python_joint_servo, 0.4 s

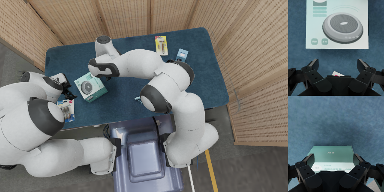R joints 25 32 16 -103 9 137 49, 493 209 132, -11 24 -97, -88 -47 -1, 85. L joints 6 0 23 -150 -28 147 69, 389 426 122, 13 -23 -97, -88 -48 0, 85. Camera 20 -35 1074, 30 -2 -95, -8 -100 -1
right.servo_j([0.430, 0.565, 0.287, -1.789, 0.150, 2.393, 0.860])
right.gripper.move(0.085)
left.servo_j([0.098, -0.004, 0.399, -2.625, -0.494, 2.571, 1.204])
left.gripper.move(0.085)

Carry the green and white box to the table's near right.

right.servo_j([0.450, 0.628, 0.282, -1.706, 0.132, 2.353, 0.868])
